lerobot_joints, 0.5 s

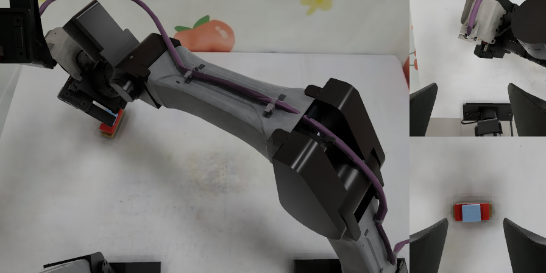R joints 51 130 110 -26 -14 -14, 337 242 100, 23 66 -71, 94 -33 0, 69. L joints 12 85 111 -87 6 11, 276 277 326, 50 1 -86, -1 -100 -1, 87. Camera 59 48 614, 36 -1 -93, -1 -100 1
{"right_j1.pos": 51.5, "right_j2.pos": 130.3, "right_j3.pos": 109.6, "right_j4.pos": -26.5, "right_j5.pos": -13.6, "right_j6.pos": -13.9, "right_grip.pos": 79, "left_j1.pos": 11.9, "left_j2.pos": 84.9, "left_j3.pos": 111.2, "left_j4.pos": -86.7, "left_j5.pos": 5.6, "left_j6.pos": 10.7, "left_grip.pos": 100}

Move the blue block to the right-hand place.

{"right_j1.pos": 51.5, "right_j2.pos": 131.6, "right_j3.pos": 108.6, "right_j4.pos": -24.4, "right_j5.pos": -15.2, "right_j6.pos": -15.2, "right_grip.pos": 78, "left_j1.pos": 11.9, "left_j2.pos": 84.9, "left_j3.pos": 111.2, "left_j4.pos": -86.7, "left_j5.pos": 5.6, "left_j6.pos": 10.7, "left_grip.pos": 100}
